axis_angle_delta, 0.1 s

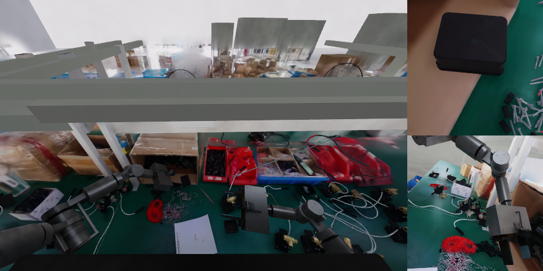R 322 -89 269, 12 99 9, 94 -14 32, 74. L 559 161 76, 32 -63 -71, -89 -45 0, 81. Base. Camera 71 -2 801, 78 0 -62, 0 -100 0

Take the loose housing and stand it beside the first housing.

right rotation: -0.05 1.00 -0.05 0.2; gripper: 7.4
left position: 0.5 -0.5 -0.7; rotation: 0.06 -0.08 1.00 0.8; gripper: 8.2
base: 0.0 0.0 0.0
